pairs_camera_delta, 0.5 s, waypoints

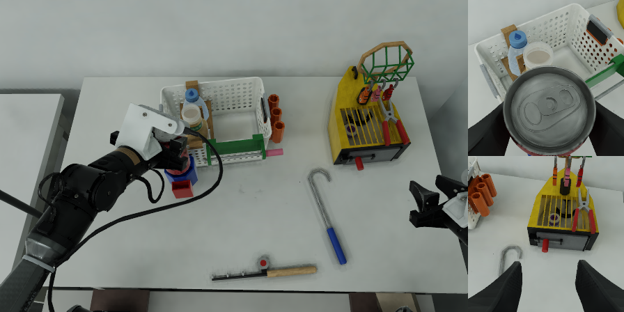R 338 54 619, -14 -46 88, 98 -18 6, 41. L -127 -35 682, 33 -36 87, 91 36 -20, 56. Camera 854, -3 -44 -90

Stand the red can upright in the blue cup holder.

R: position x=+0 y=+0 z=+0 rotation rx=+0.0 ry=-0.2 rz=+0.2 grip=+1 | L: position x=-2 y=+7 z=+13 rotation rx=+0.2 ry=-0.1 rz=-0.1 grip=-11
